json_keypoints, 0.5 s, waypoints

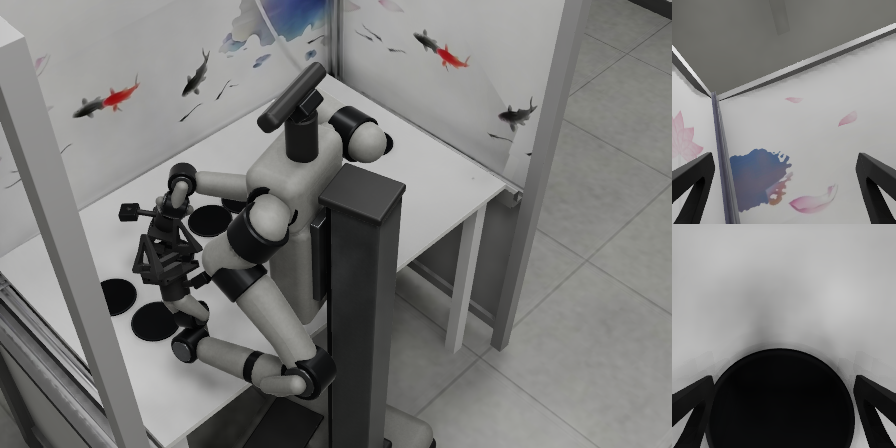R 465 -20 32, 35 17 -92, 45 -90 1, 89. L 255 164 359, 37 -35 86, -9 -94 -34, 90. Base. Camera -586 1012 1573, 33 -61 -72, -88 -47 0
{"right": {"points": [422.4, -39.5, 142.4, 440.4, 29.2, 31.3, 489.0, -68.5, 32.4]}, "left": {"points": [211.0, 205.5, 255.9, 250.1, 112.5, 340.9, 260.0, 215.1, 378.0]}, "base": [0.0, 0.0, 0.000]}

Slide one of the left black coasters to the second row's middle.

{"right": {"points": [437.3, -30.9, 136.2, 456.5, 38.5, 25.8, 505.7, -58.9, 27.0]}, "left": {"points": [211.0, 205.6, 255.8, 250.3, 112.9, 340.9, 260.0, 215.1, 377.8]}}
